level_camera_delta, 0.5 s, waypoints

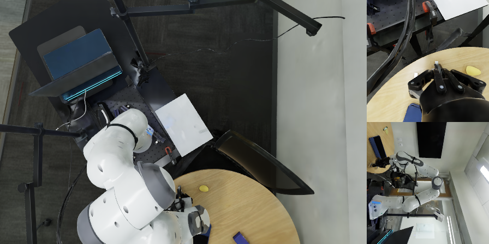R -27 1055 -256, -7 87 49, 99 0 13, 9. Camera 1067, -1 99 12, 100 1 0

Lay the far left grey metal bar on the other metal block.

R502506502501500500492
